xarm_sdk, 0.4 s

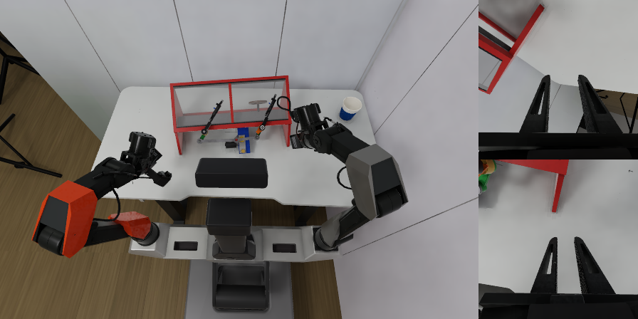R 303 -227 150, 56 4 -82, 27 -95 13, 20. L 235 302 127, 62 1 -78, -57 69 -44, 33. Camera -194 -37 892, 48 3 -87, 4 -100 -2
right.set_servo_cartesian([302.7, -226.8, 150.5, 170.8, -33.4, 20.9])
right.set_gripper_position(168)
left.set_servo_cartesian([234.8, 302.3, 126.7, -150.5, 26.1, -126.7])
left.set_gripper_position(275)

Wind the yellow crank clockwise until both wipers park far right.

right.set_servo_cartesian([274.6, -268.9, 139.9, 170.1, -35.0, 19.7])
right.set_gripper_position(169)
left.set_servo_cartesian([234.8, 302.3, 126.7, -150.6, 26.1, -126.8])
left.set_gripper_position(272)
